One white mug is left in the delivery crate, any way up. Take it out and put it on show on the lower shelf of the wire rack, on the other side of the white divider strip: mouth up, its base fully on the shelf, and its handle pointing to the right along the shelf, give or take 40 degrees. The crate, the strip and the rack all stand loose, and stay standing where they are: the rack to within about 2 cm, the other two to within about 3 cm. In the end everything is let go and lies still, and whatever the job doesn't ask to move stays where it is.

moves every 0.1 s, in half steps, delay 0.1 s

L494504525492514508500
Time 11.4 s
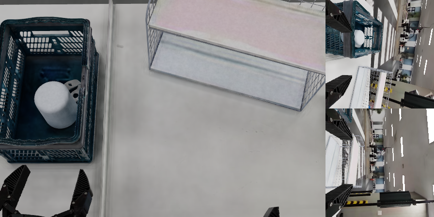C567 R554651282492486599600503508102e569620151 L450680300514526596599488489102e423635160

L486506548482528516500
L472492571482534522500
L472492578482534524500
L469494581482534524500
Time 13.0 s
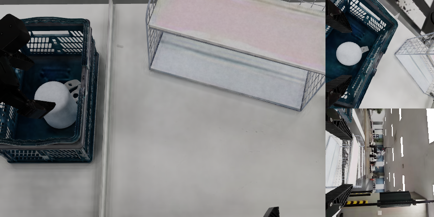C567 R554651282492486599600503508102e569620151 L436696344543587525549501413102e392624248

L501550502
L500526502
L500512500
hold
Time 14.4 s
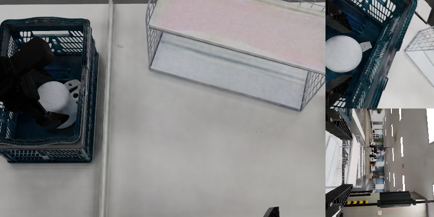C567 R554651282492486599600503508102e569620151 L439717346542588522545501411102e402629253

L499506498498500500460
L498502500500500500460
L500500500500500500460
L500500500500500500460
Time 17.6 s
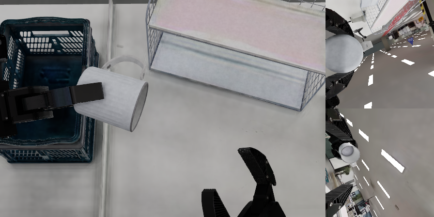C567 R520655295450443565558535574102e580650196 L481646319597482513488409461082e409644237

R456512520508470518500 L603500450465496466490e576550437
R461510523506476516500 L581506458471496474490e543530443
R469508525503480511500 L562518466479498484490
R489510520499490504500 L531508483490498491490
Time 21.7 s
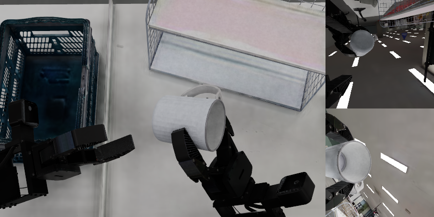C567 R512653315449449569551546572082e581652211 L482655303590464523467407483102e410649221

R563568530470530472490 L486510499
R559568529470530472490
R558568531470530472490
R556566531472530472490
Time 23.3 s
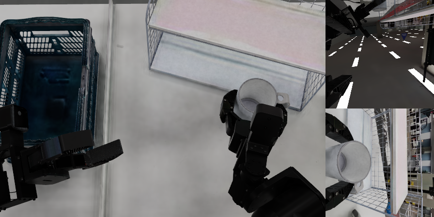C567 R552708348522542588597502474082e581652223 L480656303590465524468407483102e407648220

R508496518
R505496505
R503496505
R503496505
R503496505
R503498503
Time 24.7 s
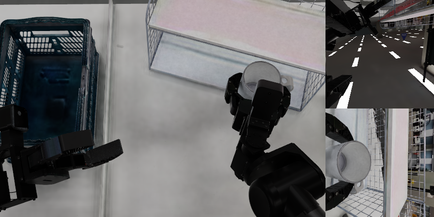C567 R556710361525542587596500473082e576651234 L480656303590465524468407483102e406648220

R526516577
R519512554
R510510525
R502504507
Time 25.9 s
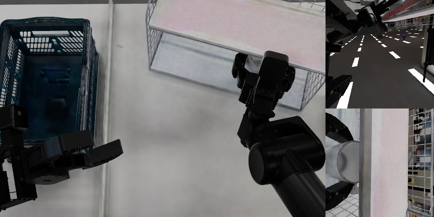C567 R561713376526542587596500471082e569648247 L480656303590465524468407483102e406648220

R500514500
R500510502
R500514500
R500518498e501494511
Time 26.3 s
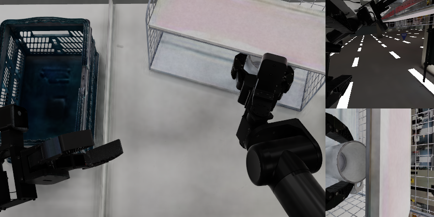C567 R561714376526542587596501471082e568648248 L480656303590465524468407483102e406648220

R500500500500500500490
R500500500500500500490
hold
hold
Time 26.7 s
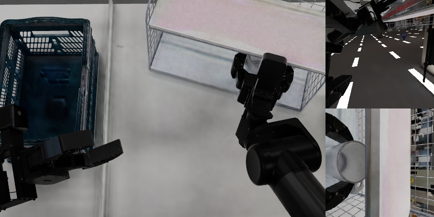C567 R561714376526541587596501470082e568647249 L480656303590465524468407483102e406648220

R500502500500500500521
R500502500500500500521
R494498482498498500519
R488494466496496499512
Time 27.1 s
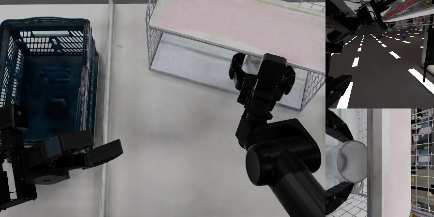C567 R561713376526541587596501471099e570648247 L480656303590465524468407483102e406648220

R483494438
R474492421
R467490403
R463488394e543508426
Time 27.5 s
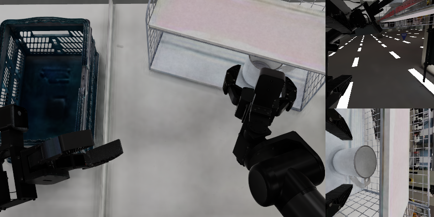C567 R558711364526542587596500471102e576650238 L480656303590465524468407483102e406648220

R469492412
R474494432
R488496464
R498502485
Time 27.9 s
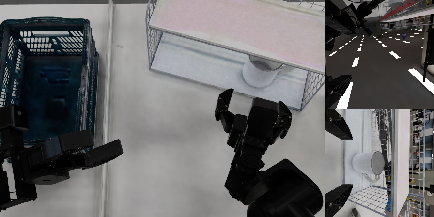C567 R552709348525542587596501472102e582651228 L480656303590465524468407483102e406648220

R502502499
R502502499
hold
hold
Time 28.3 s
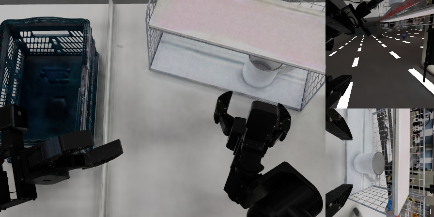C567 R552709348525542587596501472102e582651227 L480656303590465524468407483102e406648220

hold
hold
hold
hold
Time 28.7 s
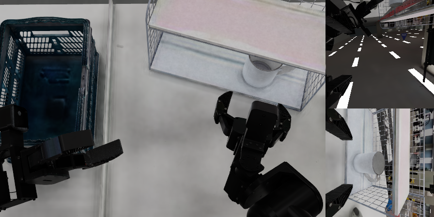C567 R552709348525542587596501472102e582651227 L480656303590465524468407483102e406648220

hold
hold
hold
hold
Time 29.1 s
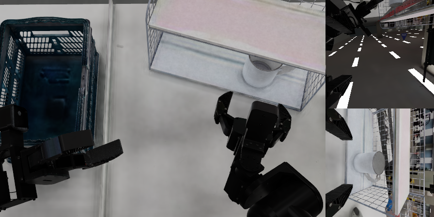C567 R552709348525542587596500472102e582651227 L480656303590465524468407483102e406648220

done
